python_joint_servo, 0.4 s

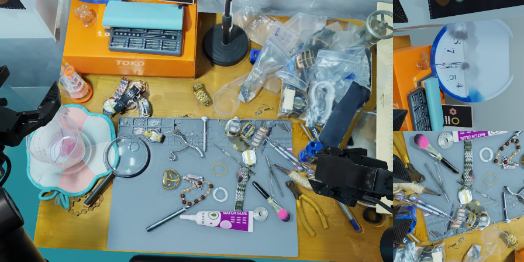R joints 16 -68 -19 -152 -2 58 71, 338 -254 146, 28 32 -90, 96 -18 23, 48. L joints -4 8 29 -146 -10 68 -52, 488 340 239, 93 -23 -28, -25 -97 -2, 103. Camera 162 -4 987, 28 2 -96, 6 -100 0
right.servo_j([0.284, -1.183, -0.328, -2.656, -0.038, 1.019, 1.234])
right.gripper.move(0.048)
left.servo_j([-0.073, 0.142, 0.499, -2.547, -0.172, 1.195, -0.915])
left.gripper.move(0.103)

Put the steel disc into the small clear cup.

right.servo_j([-0.551, -1.270, 0.701, -2.689, 0.357, 1.081, 1.575])
right.gripper.move(0.047)
